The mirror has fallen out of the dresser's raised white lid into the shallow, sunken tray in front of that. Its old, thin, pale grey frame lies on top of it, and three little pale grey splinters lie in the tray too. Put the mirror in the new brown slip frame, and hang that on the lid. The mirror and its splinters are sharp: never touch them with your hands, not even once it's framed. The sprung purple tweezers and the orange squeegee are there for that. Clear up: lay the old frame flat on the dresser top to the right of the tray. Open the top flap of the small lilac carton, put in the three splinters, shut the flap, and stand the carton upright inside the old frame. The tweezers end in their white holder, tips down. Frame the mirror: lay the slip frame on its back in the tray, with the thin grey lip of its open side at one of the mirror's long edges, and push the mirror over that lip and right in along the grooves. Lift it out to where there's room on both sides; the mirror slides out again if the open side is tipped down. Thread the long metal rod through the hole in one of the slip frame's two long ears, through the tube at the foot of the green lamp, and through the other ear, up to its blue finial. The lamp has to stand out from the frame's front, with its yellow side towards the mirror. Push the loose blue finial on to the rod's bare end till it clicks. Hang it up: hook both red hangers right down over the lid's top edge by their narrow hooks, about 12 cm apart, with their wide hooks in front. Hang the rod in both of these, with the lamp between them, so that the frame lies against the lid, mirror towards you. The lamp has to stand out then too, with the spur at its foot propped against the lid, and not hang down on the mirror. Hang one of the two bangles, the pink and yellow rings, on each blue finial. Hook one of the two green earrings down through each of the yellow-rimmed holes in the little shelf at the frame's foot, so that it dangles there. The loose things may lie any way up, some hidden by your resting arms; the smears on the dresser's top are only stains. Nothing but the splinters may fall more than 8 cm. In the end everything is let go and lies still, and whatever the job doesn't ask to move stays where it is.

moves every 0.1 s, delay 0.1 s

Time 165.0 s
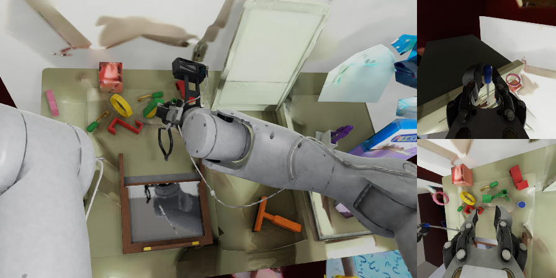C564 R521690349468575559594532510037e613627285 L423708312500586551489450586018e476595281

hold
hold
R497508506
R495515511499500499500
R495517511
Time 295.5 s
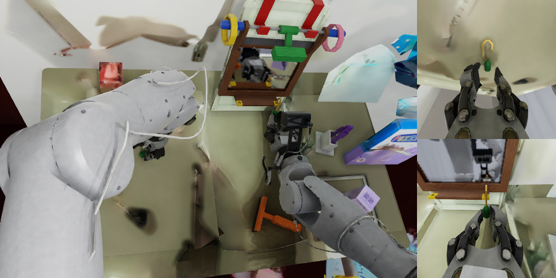C564 R597704361485524596599500516014e648650244 L513711328490599492561500421029e487597282

R500503499 L499506499
R500503499 L499507499
R499503499 L498509498
R499502499 L499507499
R499502500 L499503499
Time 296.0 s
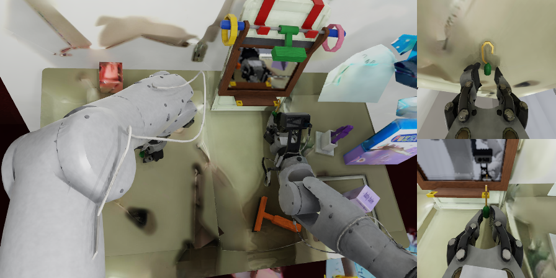C564 R598705361485524596599500516014e648650244 L512714327490599492561500421029e487599282

hold
hold
hold
hold
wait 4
R500502499 L500501500500500500471
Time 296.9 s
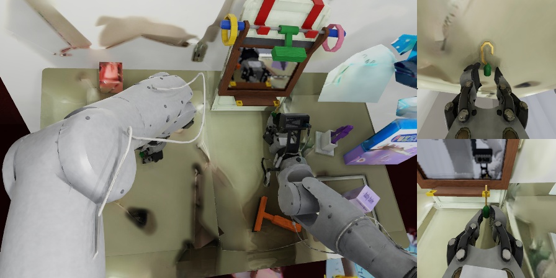C564 R597705361485524596599500516014e647650244 L512714327490599492561500421029e487599282

R500505498 L500501500500500500471
R500505498500500499516 L501500500500500500483
R500504498499500499516 L501500500500500500486
R500502499499500500514 L500500500500500500486
L500500500500500500486
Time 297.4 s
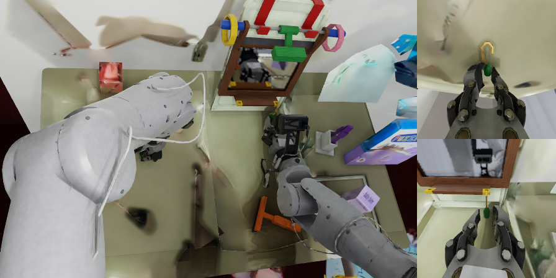C564 R597706360485524596599500516028e647650244 L512714327490599492561500421015e487599282

hold
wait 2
R502498490
R503496483
R503497480
R503498488
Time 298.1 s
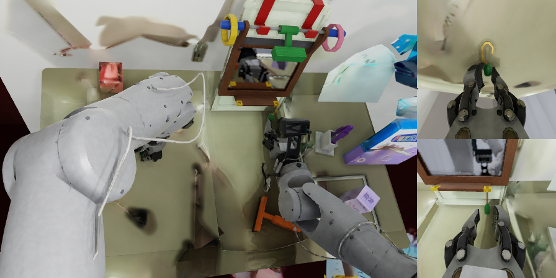C564 R598705355485524596599500516029e649650241 L512714327490599492561500421015e487599282

R503498491
R503497491
R502498490
R502499491
R502498493
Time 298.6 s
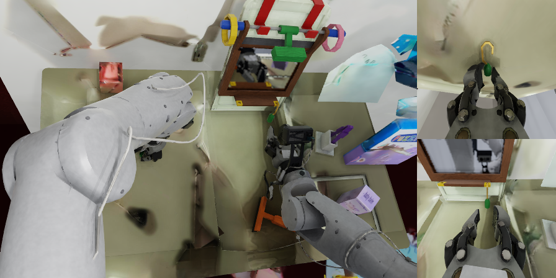C564 R598704351484524596599500516029e652649238 L512714327490599492561500421015e487599282

R502498493
R502498493
R502499494
R502500497
hold
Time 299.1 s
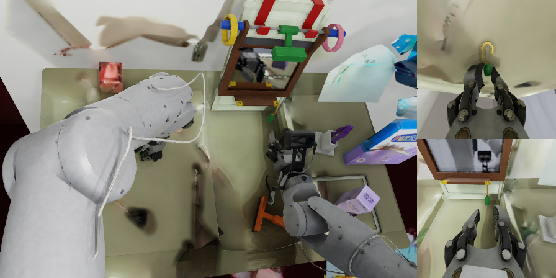C564 R599703348484524596599500516029e654648237 L512714327490599492561500421015e486598282

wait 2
L504485502502498499490
L507469503504497498490
L515465510508493494490
L521470513512490491490
L523480511513489489490
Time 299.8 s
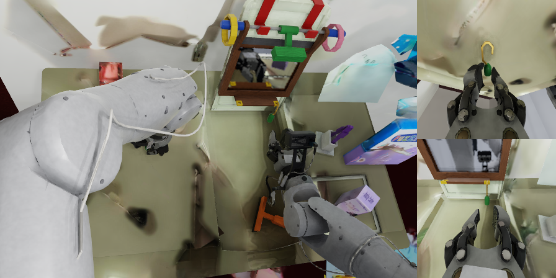C564 R599703348485524596599500516029e654648236 L517703330497600503569504427015e481590282

L523485511512489489490e479494496
L522491510512488490490e482503496
L525495510512488490490
L525499508512489490490
L524500509512489490490
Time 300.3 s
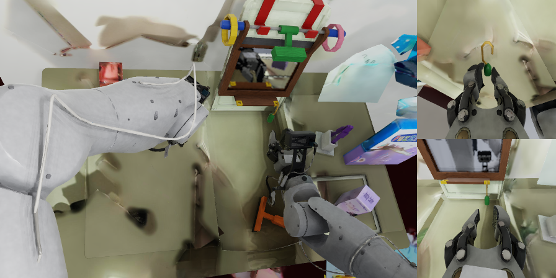C564 R599703348485524596599500516029e654648236 L528698337511595528583507445015e474590280

L523501509511489490490
L525501509512489489490
L526501510512490489490
L527501509512490489490
L529501512513491489490e504535493
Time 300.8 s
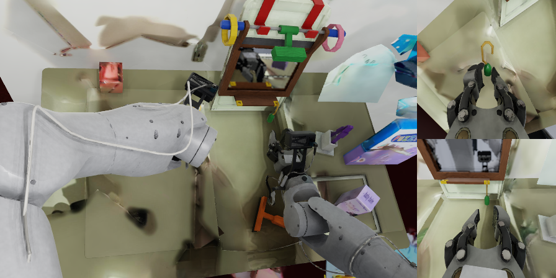C564 R599703348485524596599500516029e654648236 L539698344519583553593502464015e473600279

L533502512513492489490e508539492
L534502514513492489490
L534501515514493490490
L523502509509496494490
L522506508508497494490
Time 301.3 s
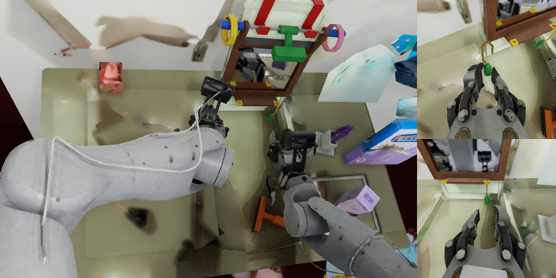C564 R599703348485524596599500516029e654648236 L554698351524565572596494474015e480616275

L523505514511496493490
L523507509509496494490
L518509507506497495490
L514509507505498496490
L510510506505498497490
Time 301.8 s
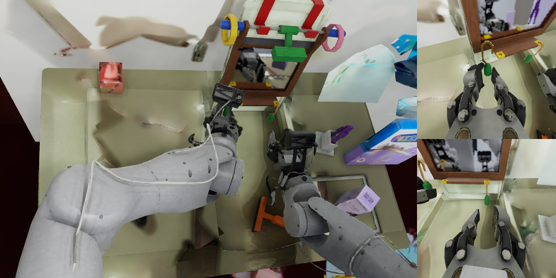C564 R599703348485524596599500516029e654648236 L564701356525551582597488477015e490625271

L509508504504498497490
L507506503503498498490
L506504503502499498490
L506504503502499498490
L505504504503498499490
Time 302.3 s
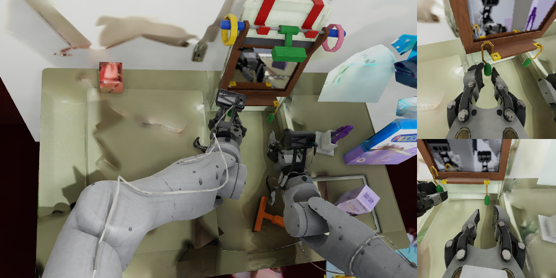C564 R599703348485524596599500516029e654648236 L567704358525545586597486479015e498630268

L506504503503499499490
L505503502
L501502501
hold
hold
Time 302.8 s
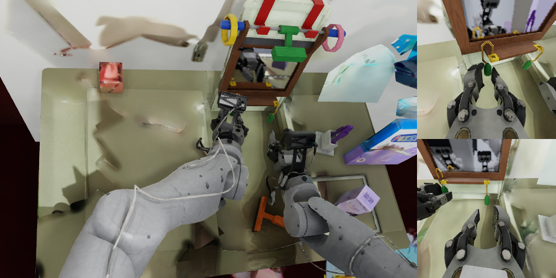C564 R599703348485524596599500516029e654648236 L569705359525542587597486480015e502631266

hold
hold
L501501499
L502502498
L502502498
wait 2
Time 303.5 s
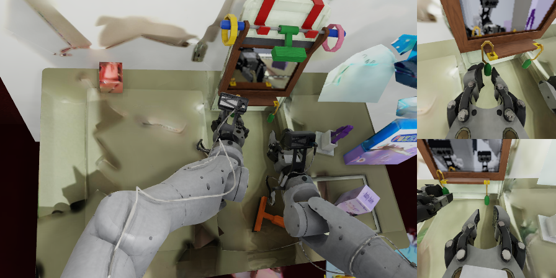C564 R599703348485524596599500516029e654648236 L569705359525542587597486479015e503632266

hold
L500502500
L501504499
L501506499
L501506498
L499503499
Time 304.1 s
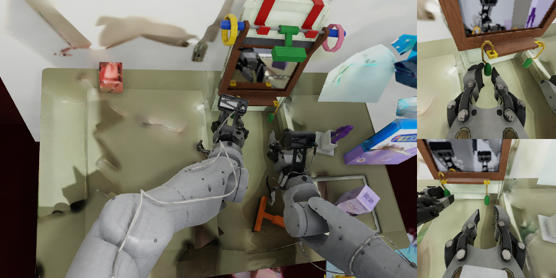C564 R599703348485524596599500516029e654648236 L570707358525542587597485479015e505632265

hold
hold
hold
L499503500
L499506499
L500505498500499500516
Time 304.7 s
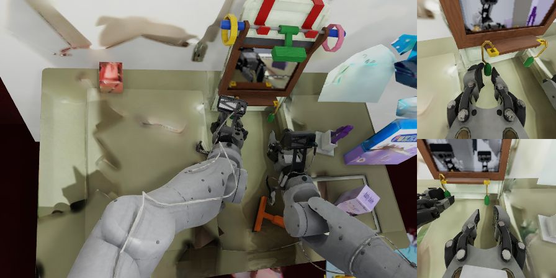C564 R599703348485524596599500516029e654648236 L570708358525542587597485479015e505633264

L499503499500499500516
L499501500500500500514
hold
hold
hold
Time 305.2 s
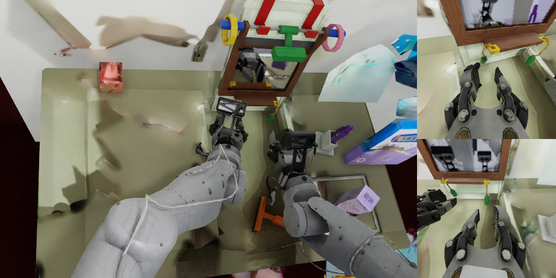C564 R599703348485524596599500516029e654648236 L569709358525542587597486480030e505633264

hold
L497494488
L494490478
L494488477
L497492487
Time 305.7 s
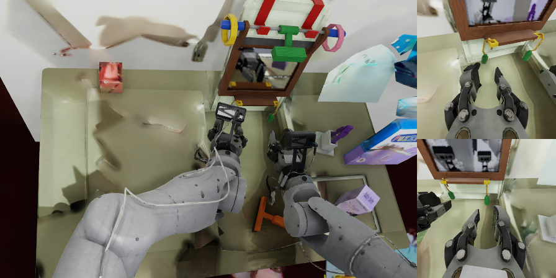C564 R599703348485524596599500516029e654648236 L567706351524542587597486480030e498633265

L497493490
L496493490
L497494490
L497494492
L497495494
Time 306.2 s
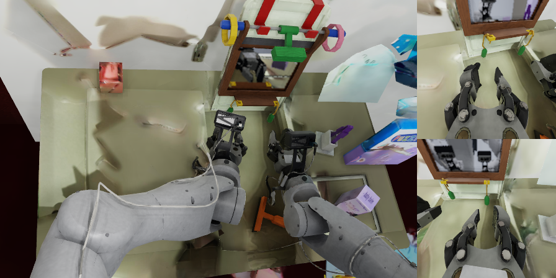C564 R599703348485524596599500516029e654648236 L566704346525542587597486479030e491633266

L497495495
L498496495
L498496495
L498496495
L498497497
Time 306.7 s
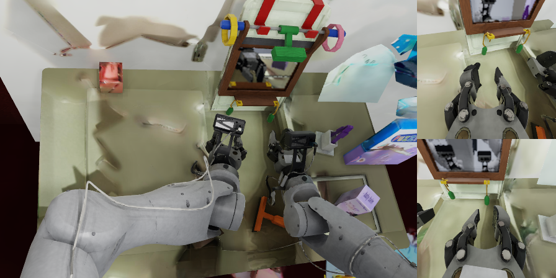C564 R599703348485524596599500516029e654648236 L565702343525542587597486479030e488633266

L499498499
hold
hold
hold
hold
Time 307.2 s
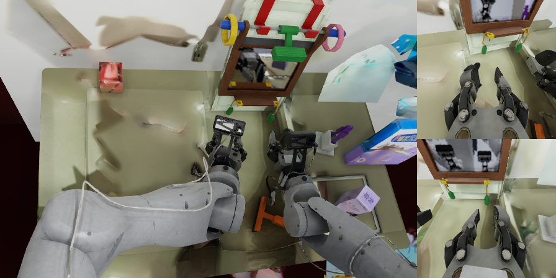C564 R599703348485524596599500516029e654648236 L565702342525542587597485479030e487633266

hold
hold
hold
hold
hold
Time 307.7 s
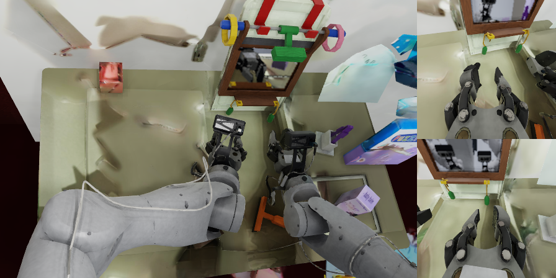C564 R599703348485524596599500516029e654648236 L565702342525542587597485479030e487633266

hold
hold
hold
hold
hold
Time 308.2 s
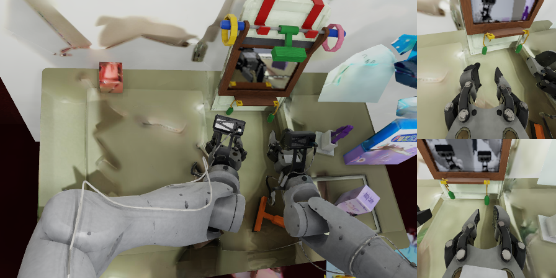C564 R599703348485524596599500516029e654648236 L565702342525542587597485479030e487633266

done
